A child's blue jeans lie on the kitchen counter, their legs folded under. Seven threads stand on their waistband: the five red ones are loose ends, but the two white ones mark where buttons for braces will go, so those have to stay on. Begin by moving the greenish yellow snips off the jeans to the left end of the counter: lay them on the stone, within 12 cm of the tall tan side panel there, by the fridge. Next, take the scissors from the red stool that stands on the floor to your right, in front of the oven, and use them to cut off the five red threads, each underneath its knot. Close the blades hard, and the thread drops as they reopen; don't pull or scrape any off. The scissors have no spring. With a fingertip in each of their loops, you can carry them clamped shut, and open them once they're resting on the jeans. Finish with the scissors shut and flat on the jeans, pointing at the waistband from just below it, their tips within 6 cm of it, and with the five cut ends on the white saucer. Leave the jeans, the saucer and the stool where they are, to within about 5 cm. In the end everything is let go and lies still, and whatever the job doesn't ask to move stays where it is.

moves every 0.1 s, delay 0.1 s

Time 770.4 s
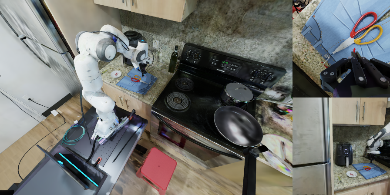C553 R489700473498600498462501592007e437573387

R457501511502495497493
R456501511502494498493
R456501512503494498493
R457501512503495498493
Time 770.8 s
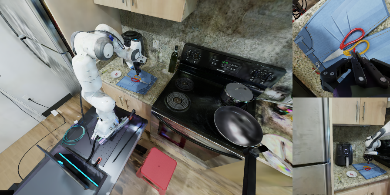C553 R474700477498600498455501590007e433572386

R456501512503495498493
R456501513503495498493
R456501513503495498493
R456501513503495498493
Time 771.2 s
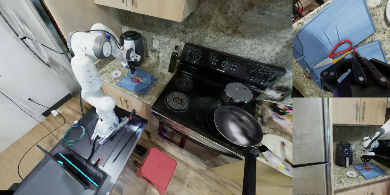C553 R460700482498600498450501586007e430572386

R456501513503495498493
R457501513502495498493
R458501513502495498493
R457501514502495498493
